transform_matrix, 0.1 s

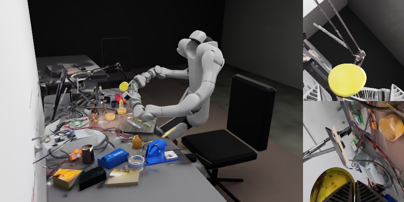R 416 -281 199, 85 47 -24, -42 32 -85, 2. L 432 -205 224, -1 -98 20, -68 15 72, 94. Camera 915 1625 826, -32 -88 -34, -94 34 0
right matrix: 0.326 -0.420 0.847 0.416 -0.822 0.317 0.474 -0.281 -0.468 -0.850 -0.242 0.199; gripper: 0.002
left matrix: 0.731 -0.682 -0.009 0.432 0.129 0.151 -0.980 -0.205 0.670 0.715 0.198 0.224; gripper: 0.094

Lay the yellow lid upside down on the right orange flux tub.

right matrix: 0.261 -0.407 0.875 0.405 -0.755 0.479 0.448 -0.272 -0.602 -0.778 -0.182 0.206; gripper: 0.000
left matrix: 0.731 -0.682 -0.010 0.431 0.130 0.154 -0.979 -0.205 0.669 0.715 0.202 0.224; gripper: 0.096
